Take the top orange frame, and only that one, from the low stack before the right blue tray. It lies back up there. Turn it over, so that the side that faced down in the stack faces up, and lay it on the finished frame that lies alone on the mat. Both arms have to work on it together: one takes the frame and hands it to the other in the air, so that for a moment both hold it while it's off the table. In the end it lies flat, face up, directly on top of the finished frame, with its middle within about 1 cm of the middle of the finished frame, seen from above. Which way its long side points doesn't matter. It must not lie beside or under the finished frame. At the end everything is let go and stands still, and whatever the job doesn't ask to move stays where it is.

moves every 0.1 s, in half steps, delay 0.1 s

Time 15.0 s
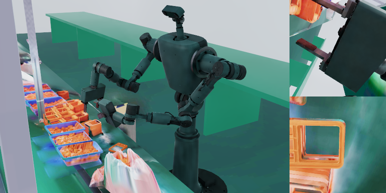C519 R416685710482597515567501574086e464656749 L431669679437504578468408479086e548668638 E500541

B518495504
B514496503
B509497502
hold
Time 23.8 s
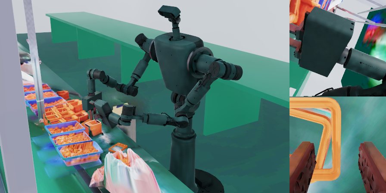C519 R419701714500600500547500588028e464667758 L426669676436504577468408478086e544668636 E500541

R500508500
R497504501
R497504501
R500506500
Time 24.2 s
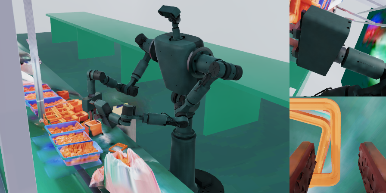C519 R419703714500600500547500588028e464668759 L426669676436504577468408478086e544668636 E500541

R500508500
R500508500
R500506500
R500506500
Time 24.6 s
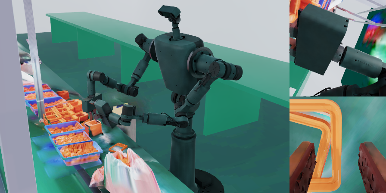C519 R418704714500600500547500588028e464668759 L426669676436504577468408478086e544668636 E500541

R500508500
R500504500
hold
hold
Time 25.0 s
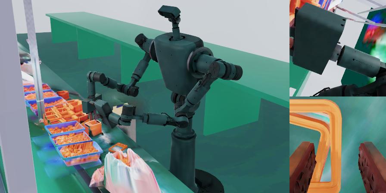C519 R419705714500600500547500588028e465668760 L426669676436504577468408478086e544668636 E500541

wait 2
R499500497499498502472
R499502497501498503472
R500502500502500501488
R500500500500500500495
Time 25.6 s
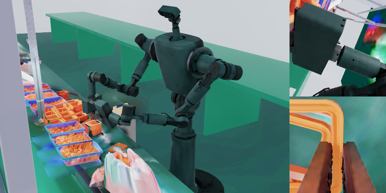C519 R418705714499600500547500588005e465668760 L426669676436504577468408478086e544668636 E500541

hold
R500500500500500500495
R500488500
R499478502
R500476504
R502476505
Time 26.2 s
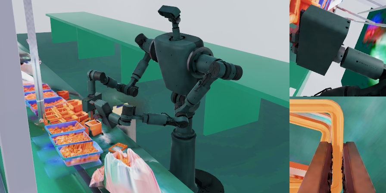C519 R418702715499600501547500589005e464668759 L426669676436504577468408478086e544668636 E500541

R502476505
R501476507
R501476507496502495495
R501476507494504490495
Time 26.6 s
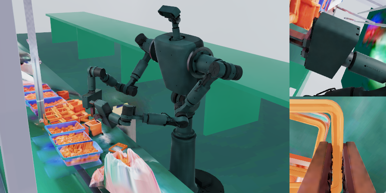C519 R418697716500600500547500588005e462666758 L426669676436504577468408478086e544668636 E500541

R502476505490510481495
R503478504484514475495
R504478500483514472495
R505480496483514472495
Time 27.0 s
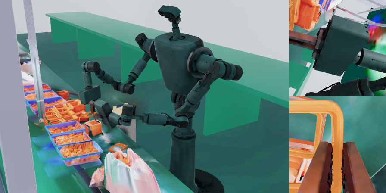C519 R419692717515598490554501584005e459664757 L426669676436504577468408478086e544668636 E500541

R506480490483514472495
R508480486483514472495
R509480484484512475495
R510482483486512476495
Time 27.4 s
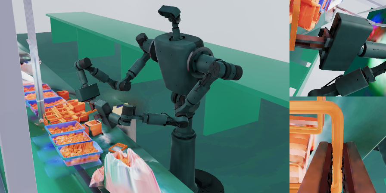C519 R421688715533591476563498578005e455661756 L426669676436504577468408478086e544668636 E500541

R510484478487512479495e486496508
R510486478488510480495e486498513
R509488480487508482495
R510486478487508482495
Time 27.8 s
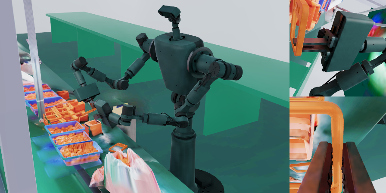C519 R423685711545582464568495573005e453660756 L426669676436504577468408478086e544668636 E500541

R510486478489508483495
R509486480489508483495
R509486480489510483495e496504511
R510488478489510483495e497506514
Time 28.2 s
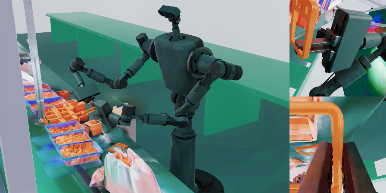C519 R425681706553571454572491568005e452659756 L426669676436504577468408478086e544668636 E500541

R509488480489508483495
R509486480490508481495
R510488478490510481495
R510486478489510483495
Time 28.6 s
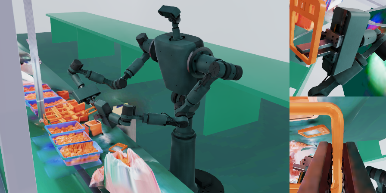C519 R427679702558560445576486564005e453660757 L426669676436504577468408478086e544668636 E500541

R510486478487508482495e505512512
R510488478487508482495e505514516
R511488481489510483495
R509486480489510483495
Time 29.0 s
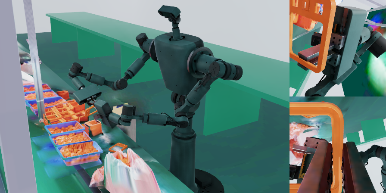C519 R429676697561546436577481560005e454662757 L426669676436504577468408478086e544668636 E500541

R509486480489508483495
R509486480489508483495
R505494487494506490495e506512515
R505492487492506489495e506514517
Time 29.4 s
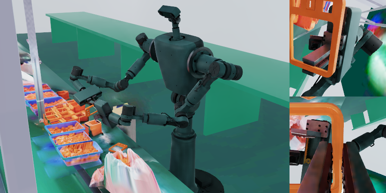C519 R431673693562533429579475557005e457664757 L426669676436504577468408478086e544668636 E500541

R509488484489508483495
R508486482488510480495
R509484480488512477495
R508480482486512476495
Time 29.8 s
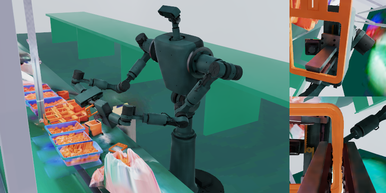C519 R432670689560519422579469553005e460667758 L426669676436504577468408478086e544668636 E500541

R507480483485512478495
R504478489489508483495e520514509
R504476493493506487495e512510511
R506486494496502495495
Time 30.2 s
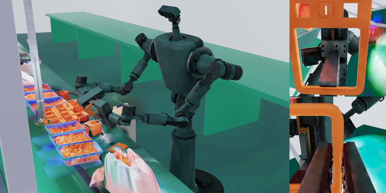C519 R434665686556502417577462551005e466670758 L426669676436504577468408478086e544668636 E500541

hold
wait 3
L499500502
L497502505
L496502507
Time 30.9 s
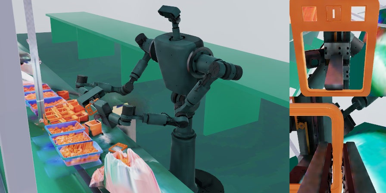C519 R434664686555501417577461551005e466670758 L426669676436504577468408478086e544668636 E500541

L495502504502498501500
L495502504
L497502505
L498502503
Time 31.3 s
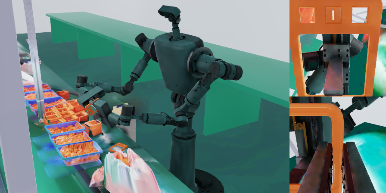C519 R434664686555501417577461551005e466670758 L425669677436503577468408477086e543667637 E500541

L498500503
L497500505
L495500504
L495500504
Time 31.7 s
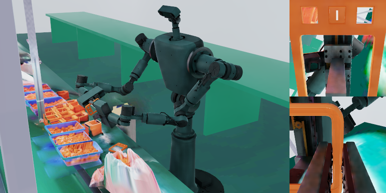C519 R434664686555501417577461551005e466670758 L425669678436503577468408477086e543667637 E500541

L496500507
L496500507500498500500
L495500504
hold
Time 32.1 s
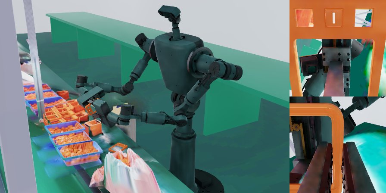C519 R434664686555501417577461551005e466670758 L423669679435503576469408477086e543667638 E500541

hold
hold
hold
L500500500500500500469
L500500500500500500469
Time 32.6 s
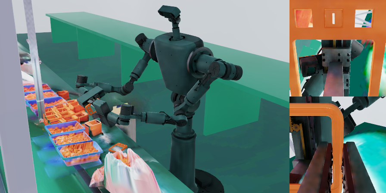C519 R434664686555501417577461551005e466670758 L423669679435503576468408477079e543667638 E500541

L500500500500500500483
L500500500500500500491
L500500500500500500491
L500500500500500500491
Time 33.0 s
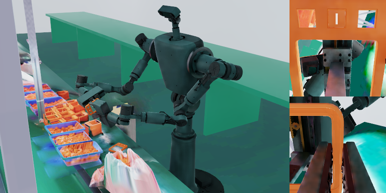C519 R434664685555501417577462551005e466670758 L423669679435503576468408477065e543667638 E500541

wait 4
R499500502500500500523
R498500503500500500523
R496500503500500500512
hold
hold
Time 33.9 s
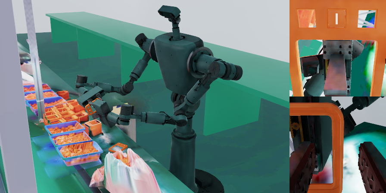C519 R434664685555501417577462551027e466670758 L423669679435503576468408477065e543667638 E500541

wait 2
L508498490
L512498482
L507502488
L508500490496500495490
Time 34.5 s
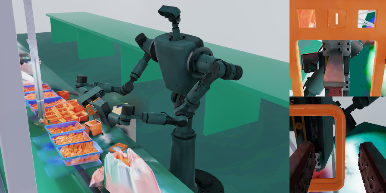C519 R434664685555501417577462551027e466670758 L425669678435503576469408477065e544667638 E500541

L510498485492500493490
L510500487491500495490
L509500489486500492490
L507498488483500490490
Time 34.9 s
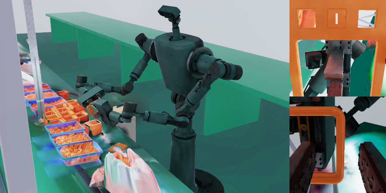C519 R434664686555501417577462551027e466670758 L426668675435511575464408482065e544668637 E500541

L507496488483500490490
L506498490487500490490
L509494489480500487490
L511490483471500482490
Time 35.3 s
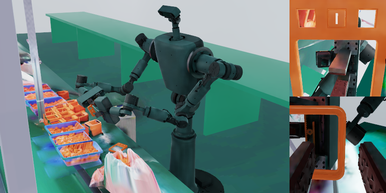C519 R434664686555501417577462551027e466670758 L428668673437525573456410493065e543668636 E500541

L511486481469502483490
L511486481469502481490
L504490489483500490490
L499496497
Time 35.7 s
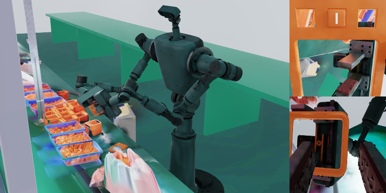C519 R434664686555501417577462551027e466670758 L431665669442548566445418512065e537664633 E500541

hold
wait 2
L506512501496502495490e497498496
L524538506481508485490e491494488
L548570504464514471490e483488477
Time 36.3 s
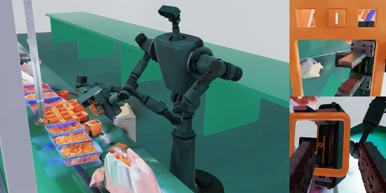C519 R434664686555501417577462551027e466670758 L432667670445553565442420516065e536663632 E500541

L565592481450516463490e477484467
L576598446436512458490e474480460
L579588411428504456490e472476459
L575564386427496462490e475474463
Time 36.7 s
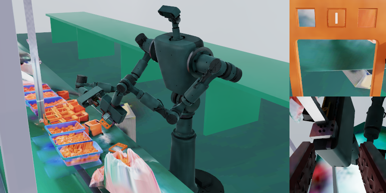C519 R434664686555501417577462551027e466670758 L447687663472588539425455549065e532659625 E500541

L563538382432492469490e480478466
L546516397445490479490e484480475
L525502434467494489490e491488483
L510500478489498496490e497496494
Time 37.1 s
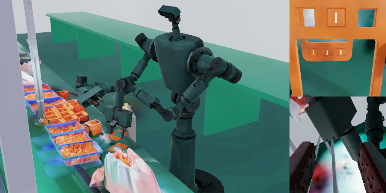C519 R434664686555501417577462551027e466670758 L459695641491600495417496556065e527654619 E500541

hold
hold
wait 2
L499510497
L498520495
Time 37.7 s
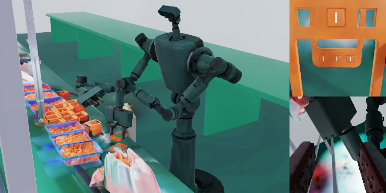C519 R434664686555501417577462551027e466670758 L460695639492599492417498555065e527654618 E500541

L498524495
L497522496
L499512497
L501512498e508510511
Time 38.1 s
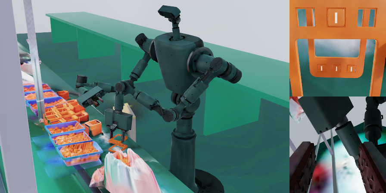C519 R434664686555501417577462551027e466670758 L459699638492599492416498555065e528655618 E500541

L500516500500502500490e509512512
L500516500
L500514500
L500514500
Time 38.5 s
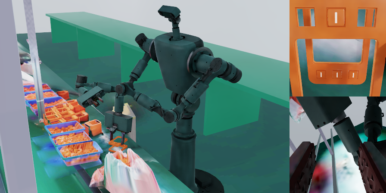C519 R434664686555501417577462551027e466670758 L459702638492599491417498556065e529656619 E500541

L500512500
L500510500
L501510498
L501510498
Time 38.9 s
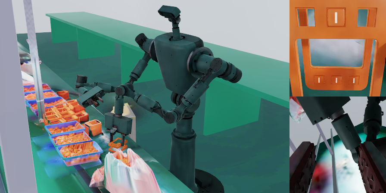C519 R434664686555501417577462551027e466670758 L459704638492599492417498555065e530657619 E500541

L500508500e508508511
L500508500e507508513
L501508503
L500506500
